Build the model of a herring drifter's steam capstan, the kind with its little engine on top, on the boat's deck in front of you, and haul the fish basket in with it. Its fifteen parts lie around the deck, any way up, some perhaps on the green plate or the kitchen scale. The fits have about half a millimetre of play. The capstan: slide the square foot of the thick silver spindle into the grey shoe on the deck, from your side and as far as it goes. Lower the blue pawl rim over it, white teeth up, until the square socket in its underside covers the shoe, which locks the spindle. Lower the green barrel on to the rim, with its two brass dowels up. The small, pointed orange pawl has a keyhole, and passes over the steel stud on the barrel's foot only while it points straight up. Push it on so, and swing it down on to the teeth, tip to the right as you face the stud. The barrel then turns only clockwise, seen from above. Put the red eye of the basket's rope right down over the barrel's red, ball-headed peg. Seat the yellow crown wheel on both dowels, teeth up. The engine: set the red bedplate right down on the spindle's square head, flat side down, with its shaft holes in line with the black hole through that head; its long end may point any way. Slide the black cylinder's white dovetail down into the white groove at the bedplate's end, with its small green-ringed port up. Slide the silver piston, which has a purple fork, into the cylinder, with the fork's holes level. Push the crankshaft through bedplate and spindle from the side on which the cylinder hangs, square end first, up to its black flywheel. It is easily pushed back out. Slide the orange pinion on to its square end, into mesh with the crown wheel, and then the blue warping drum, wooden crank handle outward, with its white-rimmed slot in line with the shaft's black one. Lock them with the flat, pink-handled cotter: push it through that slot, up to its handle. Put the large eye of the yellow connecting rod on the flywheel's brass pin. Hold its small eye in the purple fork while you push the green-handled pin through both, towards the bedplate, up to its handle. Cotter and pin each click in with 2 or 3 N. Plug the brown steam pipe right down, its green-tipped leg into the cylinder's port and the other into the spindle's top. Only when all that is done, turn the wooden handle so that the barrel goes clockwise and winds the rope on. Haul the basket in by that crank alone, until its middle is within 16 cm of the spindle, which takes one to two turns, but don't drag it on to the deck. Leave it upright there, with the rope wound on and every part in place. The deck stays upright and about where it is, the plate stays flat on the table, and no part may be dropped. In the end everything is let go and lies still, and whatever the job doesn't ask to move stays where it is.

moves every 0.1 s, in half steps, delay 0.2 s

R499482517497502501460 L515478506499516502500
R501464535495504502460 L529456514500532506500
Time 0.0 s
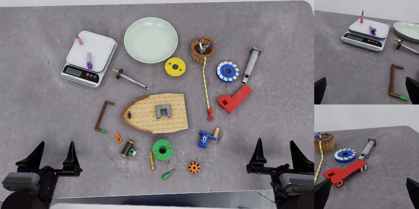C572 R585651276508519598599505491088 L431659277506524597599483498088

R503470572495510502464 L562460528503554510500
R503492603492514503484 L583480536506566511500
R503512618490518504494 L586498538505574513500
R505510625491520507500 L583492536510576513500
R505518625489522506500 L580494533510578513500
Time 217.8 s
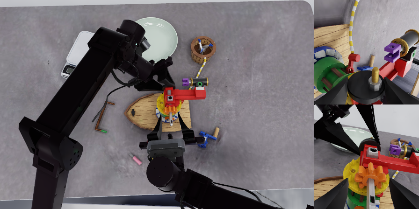C572 R512649295500524597599484504048 L512655314572567484569428508040

R503476456494470478485
R509468456490450466491
R517470468487438458500
R527484481487434453500
R530496484487432452500
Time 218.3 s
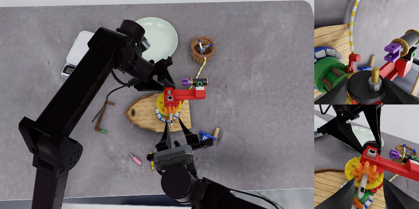C572 R514644290487527595595475520033 L512655314572567484569428508040

R531512487486430449500
R529516488487428452500
R527518487487428453500
R523516486488426456500
R523518486488426456500
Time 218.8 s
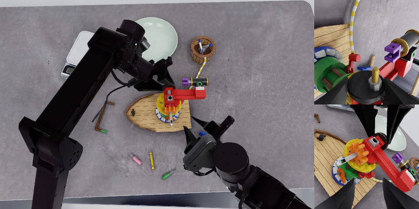C572 R522642289458547577561452563033 L512655314572567484569428508040

R524522484488426456500
R525526482487426458500
R525530482486426460500
R523532481486426460500
R523532481486428460500
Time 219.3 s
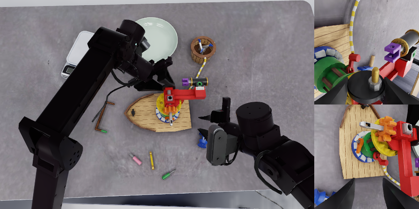C572 R529648289448574541497450587033 L512655314572567484569428508040

R523534481484428461500
R525536480484430461500
R525542480484432461500
R523544481485434462500
R516544483486442466500
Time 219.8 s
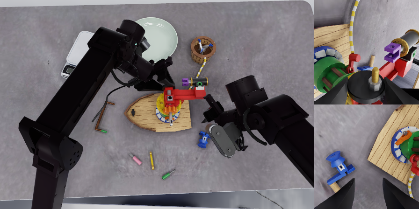C572 R533657287461592510444468577033 L512655314572567484569428508040

R511542483486448471500
R507538483488458478500
R503534482488466482500
R502518486491480490500
R501504487493490497500
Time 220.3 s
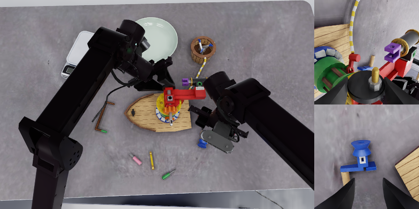C572 R537669285488599492412493548033 L512655314572567484569428508040

R501496487494496500500
R499498487494496500500
R499498487494498500500
R499498487493498501500
R497500490
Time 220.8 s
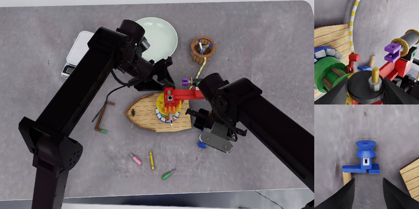C572 R537672284494599489409499541033 L512655314572567484569428508040

R498500495
hold
hold
hold
hold
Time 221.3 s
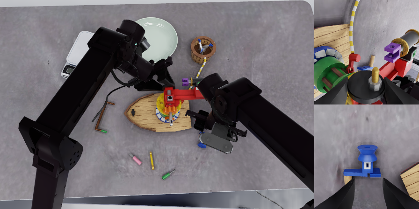C572 R537671283493599487408499540033 L512655314572567484569428508040

R499516497
R499534493
R496550494
R494556498
R494546500
R496536500
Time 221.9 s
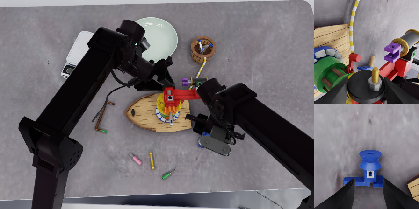C572 R537678281493599486408500540033 L512655314572567484569428508040

R495518502
R496508500
R497502501
hold
hold
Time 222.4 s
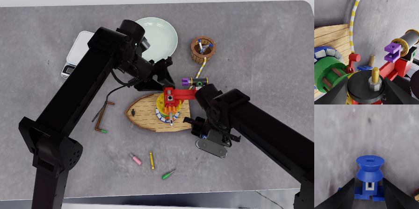C572 R537683281493599486408499540033 L512655314572567484569428508040

R498502499500500500468
R498502499500500500468
R498502499500500500482
R500502500500500500485
R500502500500500500485
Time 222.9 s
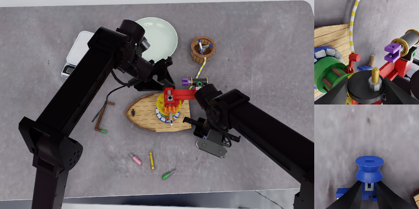C572 R537684281493599486408499540016 L512655314572567484569428508040

R500502500500500500485
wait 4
R501482498500506500490
R502462496498510499490
R506448485494530498490
R509444473493548497490
R505448461491564496490
R500452457489572495490
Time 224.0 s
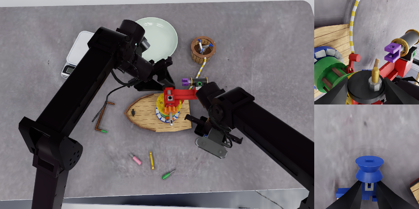C572 R537679281492599487412499547016 L512655314572567484569428508040

R491456458486576497490
R484458461486578497490
R479460467488580497490
R475462470488580497490
R473464476488580497490
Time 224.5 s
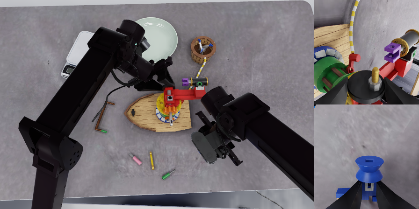C572 R535669274487598485453507588016 L512655314572567484569428508040

R472464480488580497490
R467464484488580497490
R466462488490580498490
R464464494490580498490
R463464496490580498490
